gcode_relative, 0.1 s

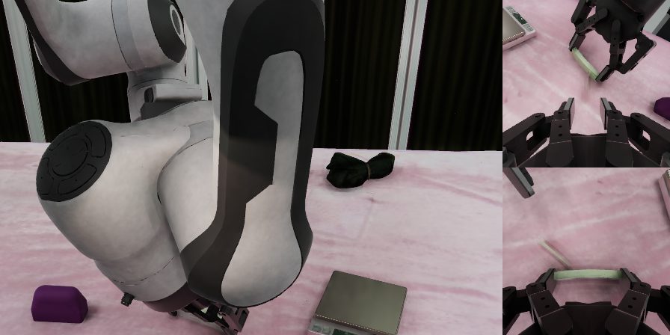R 375 68 16, 47 -17 -87, -33 -94 1, 73. L 473 117 69, -61 -25 -76, -52 84 14, 31. Camera -133 -56 485, 88 11 -46, 13 -99 0

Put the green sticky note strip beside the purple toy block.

T1 G91 G1 X0.0 Y0.0 Z0.0 A0.0 B0.0 C0.0 S32.6
T2 G91 G1 X-6.8 Y-2.0 Z-7.6 A0.3 B0.2 C-0.1 S19.6
